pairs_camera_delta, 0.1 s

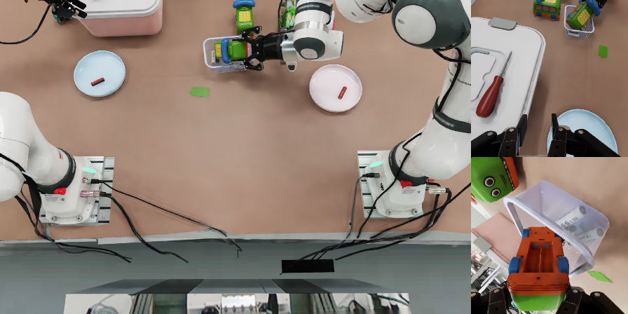R 0 -369 1082, -90 -10 43, 8 92 37, 61. L -495 -474 1011, 58 16 80, 22 91 -35, 37. Camera 1030, -1 -28 -96

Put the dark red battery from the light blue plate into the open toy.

R: position x=-2 y=-1 z=-11 rotation rx=-5.1 ry=-1.2 rz=+1.0 grip=-40 | L: position x=-6 y=+95 z=+23 rotation rx=-4.5 ry=-20.7 rz=-1.6 grip=-1
